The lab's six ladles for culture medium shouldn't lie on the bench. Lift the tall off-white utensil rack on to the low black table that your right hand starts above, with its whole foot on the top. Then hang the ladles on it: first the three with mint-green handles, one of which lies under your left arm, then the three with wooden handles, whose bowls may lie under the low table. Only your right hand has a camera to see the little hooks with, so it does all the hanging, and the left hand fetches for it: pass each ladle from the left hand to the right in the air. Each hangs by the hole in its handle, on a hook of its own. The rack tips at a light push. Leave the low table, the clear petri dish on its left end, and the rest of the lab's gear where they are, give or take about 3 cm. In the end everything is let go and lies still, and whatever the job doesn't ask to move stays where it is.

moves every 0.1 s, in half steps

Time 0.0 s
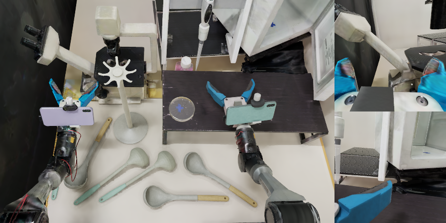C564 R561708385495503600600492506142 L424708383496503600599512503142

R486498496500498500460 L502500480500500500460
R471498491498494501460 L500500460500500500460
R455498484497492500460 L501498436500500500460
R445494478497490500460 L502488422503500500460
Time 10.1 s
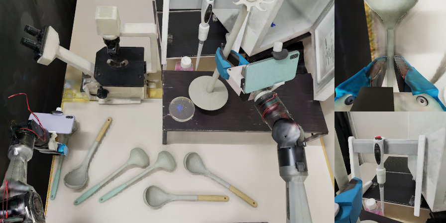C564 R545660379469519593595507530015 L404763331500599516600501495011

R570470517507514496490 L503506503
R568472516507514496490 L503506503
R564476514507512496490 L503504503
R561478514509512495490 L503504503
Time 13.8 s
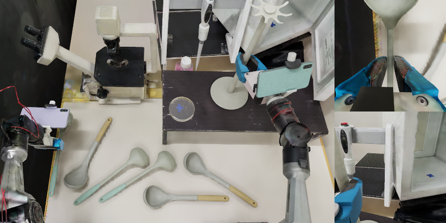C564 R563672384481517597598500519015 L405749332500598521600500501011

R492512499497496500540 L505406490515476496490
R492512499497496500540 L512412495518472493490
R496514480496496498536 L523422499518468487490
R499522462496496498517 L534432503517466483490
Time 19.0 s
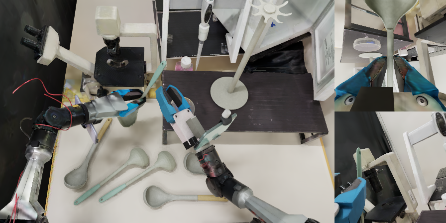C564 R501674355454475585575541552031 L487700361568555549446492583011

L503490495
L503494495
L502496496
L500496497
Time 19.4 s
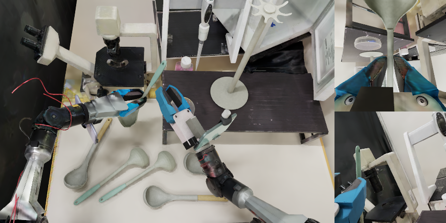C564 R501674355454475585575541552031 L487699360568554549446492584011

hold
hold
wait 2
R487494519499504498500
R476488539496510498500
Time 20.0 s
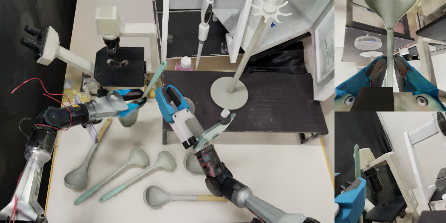C564 R500674355454476585575541552031 L487699360568554549446492584011

R472484550496508498500
R477486553496506498500
R484492543
R489494533
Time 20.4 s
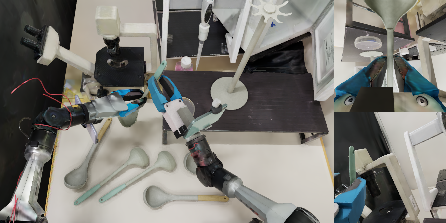C564 R495672363456477587577540550031 L487699360568554549446492584011

R494496521
R496496511
R500496506498500501469
R500496506500500500469
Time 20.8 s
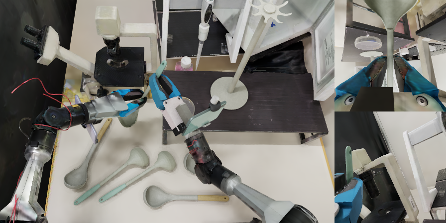C564 R495672365456477587577541549012 L487699360568554549446492584011

R498496504500500500484
R500496503500500500494
R500496503500500500494 L500504500501500502529
R501496502501500502494 L502504499501500502529
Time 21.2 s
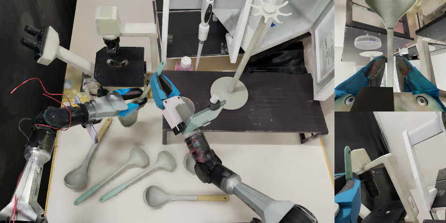C564 R494672365456478587577540549007 L487699360568554549446492584028

R500496500 L491496492501500502521
R502492499 L479490484
R503490497 L460480471
R503490497 L448472460
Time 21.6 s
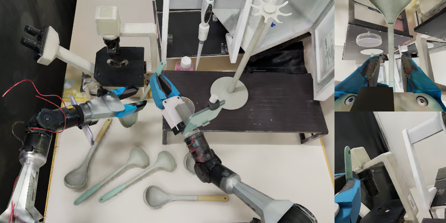C564 R494673365456478587577540549007 L484695358568553550446491583040

R512482498501504502494 L450486456495500504500
R520476502500508500494 L457502455494502508500
R531466503500514497494 L464522457492500512500
R541460505499518498494 L466538460489498515500
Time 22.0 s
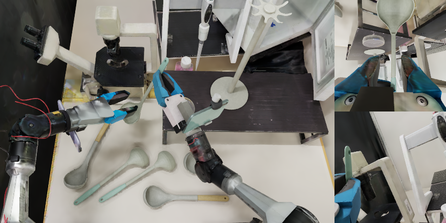C564 R497669366460478589580539545007 L478692351567556549446490584040

R544458505497520497494 L469552461486496514500
R546458505496520495494 L471562459483496514500
R546460505495520494494 L471570459483496514500
R548460504495520494494 L471570459485496516500
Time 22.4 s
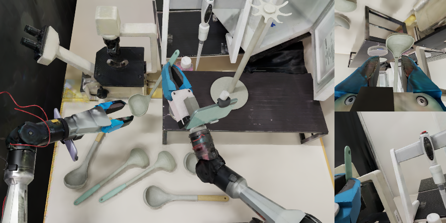C564 R505662368471479593586537535007 L474698345562563547446491584040

R548460504495518494494 L472572458485496516500
R548462504495518494494 L472572458483496517500
R546462505494518492494 L475572458483496517500
R545464507495518491494 L475572458483496517500
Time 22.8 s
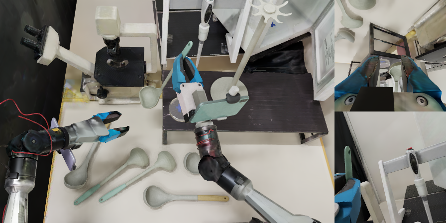C564 R514655370482481596591534524007 L470707339556570544444492583040

R546464508495518491494 L475572455482498516500
R545466509495518488494 L475572455482498516500
R543464511495518488494 L477572454483498517500
R544464512495518488494 L478572453483498517500
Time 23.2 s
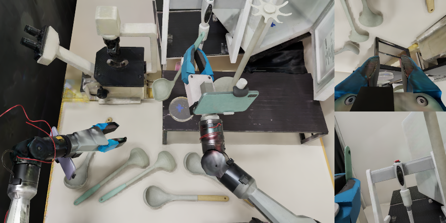C564 R522648373492483598595528513007 L467715332550577539444494583040

R543464513497518490494 L477572454485498516500
R541466518495518488494 L474570457485498516500
R542470525494520490494 L472570458485498516500
R537474529494522490494 L471568459486498517500
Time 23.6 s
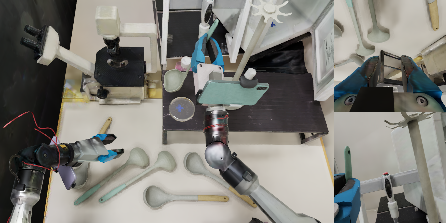C564 R530640375503483599597524501007 L465724325544584533444497583040

R531474534495520494494 L471568459486498517500
R525474536496520495494 L472566461486498517500
R520472538499518498494 L470566462487496516500
R517472538500518500494 L470564462487496516500
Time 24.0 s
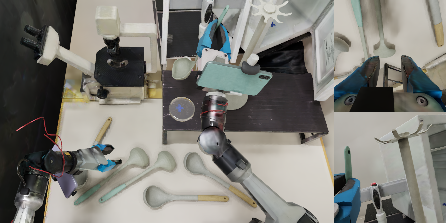C564 R535634381516483597596524488007 L462733318537589527443499582040

R514474538500516503494 L469564463489498518500
R513474537500514503494 L470562465489498518500
R513480534501512504494 L470560465489498518500
R512486527500508503494 L473556468489498515500
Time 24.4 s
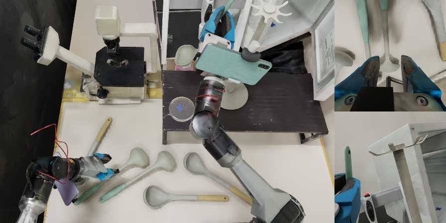C564 R539629387527483595594528479007 L459741311531593521443500582040

R506494519501504502494 L476544478492500512500
R508502509 L479538481493500511500
R507508502 L480534483495500510500
R507510499 L480534483495500510500
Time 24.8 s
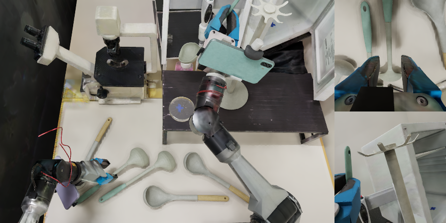C564 R543630389531484594592528474007 L457745308527595518442501582040

R505504496500494497494 L481532484495500510500
R499492496500494497494 L484524490498500507500
R492488496503492497494 L485522492498500507500
R487490498502492496494 L485524492498500507500
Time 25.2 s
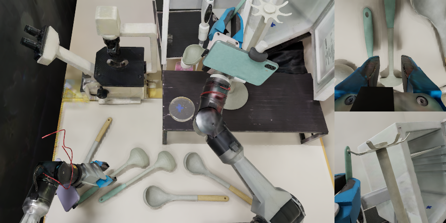C564 R546631388532484593592529473007 L456748306525595517442501581040

R487492498502492496494 L484526490496500508500
R489492496502492496494 L484526487496500508500
R487492498502492496494 L485522492496502508500
R486490499503492497494 L486518493498502507500
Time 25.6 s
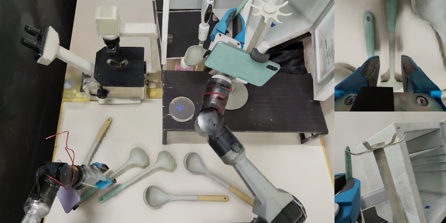C564 R547631388532484593592528473007 L455749305524596515442501581040

R482490500503490497494 L487514498
R482490500503490497494 L487514498
R482490500502490496494 L489514496
R482490500500492497494 L489514496
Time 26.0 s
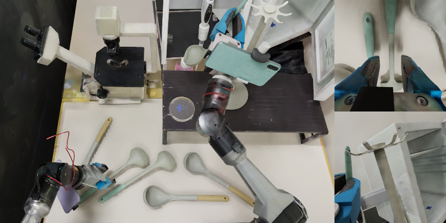C564 R547631388531484594593528475007 L455750305523596515442501582040

R484492500500494497494 L490512498
R489496499 L494508500
R493496498 L497506500
R497496497 L499504498
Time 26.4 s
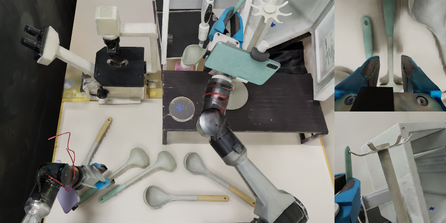C564 R545630388529484594593528477007 L454751305521596515442500582040

R499498498
hold
hold
hold
R505500496 L505522503
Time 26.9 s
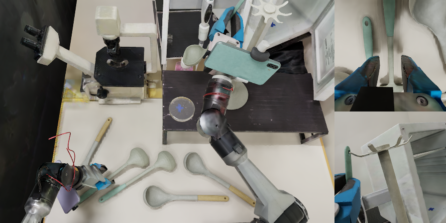C564 R546630388529483594593527476007 L454751305521597515443500582040

R506502492 L510538505
R508502491 L511542509
R506506495 L509536511
R503508497 L509528511
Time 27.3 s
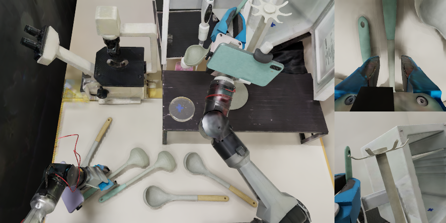C564 R547629386529483594593528477007 L455758305521597514443500582040

R503510500 L508524509
R503508500 L508520506
R503508500 L507512505
R503508500 L507512505
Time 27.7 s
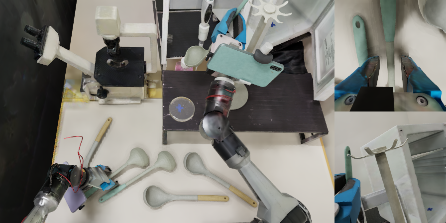C564 R547630386529483594593527476007 L455762306521597514443500582040

R504508499 L508512504
R504508499 L508510504
R510508499 L507508502
R513506500 L506508500
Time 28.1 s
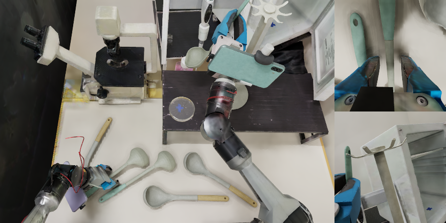C564 R547630386528483594593527477007 L456762307521597515443499582040

R508506501 L504508499499498498460
R504506502 L504508499499498498460
R501506502 L502506499499498498476
R501506502 L500502500499498498492
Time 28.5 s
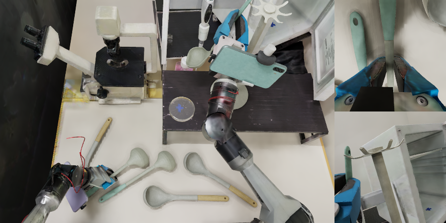C564 R548630386528483594593527477007 L456763307521597515443500582009

R501506502 L500502500499498498492
R501506502 L502502499499500498492
hold
hold
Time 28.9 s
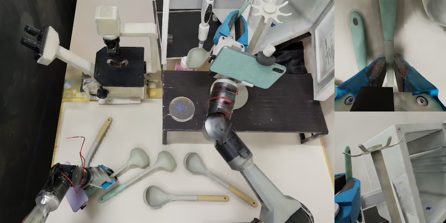C564 R548631386528484594593527477007 L456763307521597515443500582009

hold
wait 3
R503504500 L503492500
R506506498 L503482500
R507508496 L502458499
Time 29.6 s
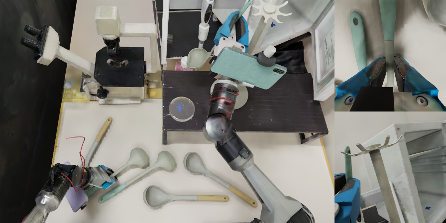C564 R549632386528484594593527477007 L456763307521597515443500582009

R510510497 L503434497
R510510497 L508416494504504499492
R510510497 L509410489510510499492
R506506498 L511414488515516503492
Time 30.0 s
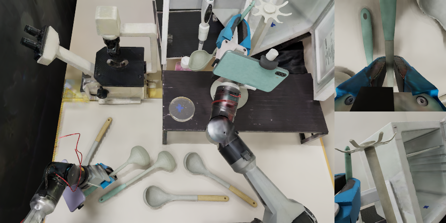C564 R551633385528484594593527477007 L458753306522596516445499583009

L515416487518524503492
R500502500500500500518 L520420493521530503492
R500502500500500500518 L523422499524534503492
R494506481500500500512 L527426504527538504492
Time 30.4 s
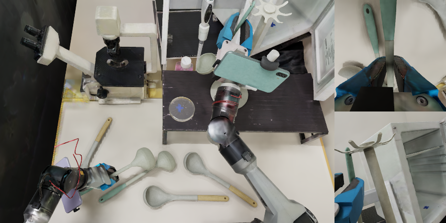C564 R551633384528483594593527477023 L461743304524595521458491590009

R489512465 L528430508527540504492
R481518443 L527434514527544504492
R473522428 L529434515525546505492
R480526436497498500507 L533438517527548504492
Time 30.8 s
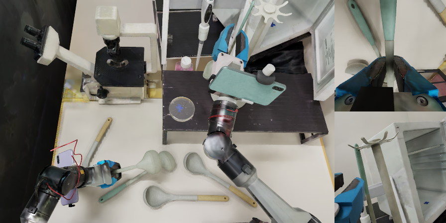C564 R547635377526483595594527479023 L465736306526593526477479595009

R484528448497492500507 L538440517527546501492
R484532466497486500500 L540446519527546501492
R484534475494480500500 L543448526528546499492
R477536483494476500500 L546448532531546500492
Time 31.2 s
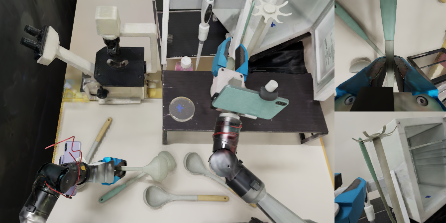C564 R545639368519484597595527486029 L471730309533590530505467594009

R470540489495472497500 L547448534531544500492
R471544493493472498500 L547446534533542498492
R471544493493470498500 L548446532533542498492
R471542493492470499500 L548448532534544500492
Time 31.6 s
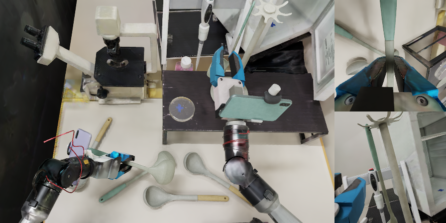C564 R542645367505487599597526499029 L476726313539586533525456586009

R469542492492470499500 L548448532534544500492
R471544491492472499500 L548448532534542500492
R470544489492472499500 L550446531534542500492
R470544489489474499500 L550446531534542500492
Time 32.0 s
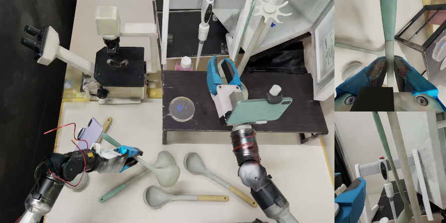C564 R538652365486492599595526515029 L484722318547581535547443568009

R473542486486474499500 L550446531537542500492
R471542485486476499500 L550446528537540500492
R473542484483476499500 L550446528537540500492
R472540482483476499500 L550446528537540500492
